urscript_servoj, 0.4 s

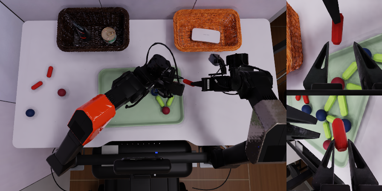R joints 2 104 -73 48 45 -5, 303 -213 119, 16 68 -71, 18 -73 -66, 19. L joints -49 133 -114 21 -28 55, 307 -154 125, 5 -82 -56, -86 25 -44, 36. Camera 145 -2 874, 15 -1 -99, -2 -100 0
servoj([0.0272, 1.8097, -1.2683, 0.8386, 0.7891, -0.0789]) # right
rq_move(203) # right
servoj([-0.8582, 2.3295, -1.9958, 0.3705, -0.4945, 0.9563]) # left
rq_move(158) # left

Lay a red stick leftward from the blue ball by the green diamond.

servoj([0.0272, 1.8438, -1.2866, 0.8824, 0.8203, -0.0830]) # right
rq_move(255) # right
servoj([-0.8637, 2.3243, -1.9868, 0.3579, -0.4917, 0.9503]) # left
